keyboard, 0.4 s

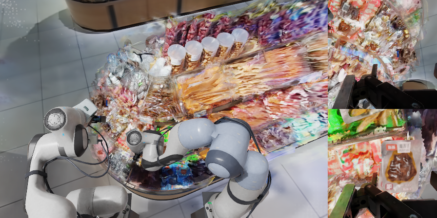R -131 1134 414, -2 98 19, -29 17 -94, 82. L -336 822 457, -2 87 49, -100 -1 -2, 88. Camera 2120, 1 85 53, 100 -1 0

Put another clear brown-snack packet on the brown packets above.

R> f11
